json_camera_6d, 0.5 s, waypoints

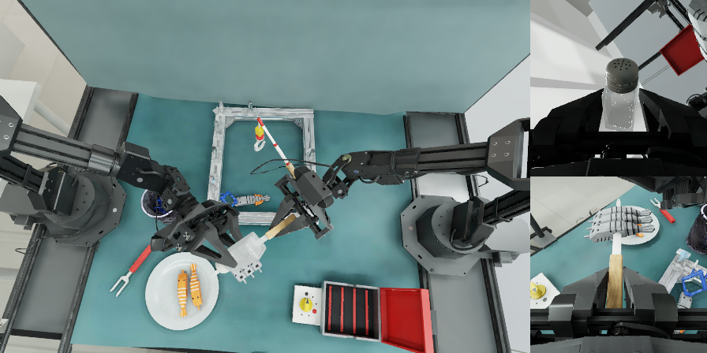R 24 120 656, -73 66 17, -60 -74 30, 15. L -55 144 538, 70 68 -24, 45 -14 88, 40. Camera 802, 1 -36 -93
{"right": {"position": [0.024, 0.120, 0.656], "rotation": [-0.323, -0.121, -0.939, -0.600, -0.741, 0.302], "gripper": 0.015}, "left": {"position": [-0.055, 0.144, 0.538], "rotation": [-0.559, 0.723, 0.405, 0.451, -0.145, 0.881], "gripper": 0.040}}

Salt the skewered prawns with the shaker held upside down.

{"right": {"position": [0.024, 0.120, 0.656], "rotation": [-0.323, -0.121, -0.939, -0.598, -0.743, 0.301], "gripper": 0.000}, "left": {"position": [-0.055, 0.140, 0.532], "rotation": [-0.659, 0.453, -0.600, -0.285, 0.588, 0.757], "gripper": 0.024}}
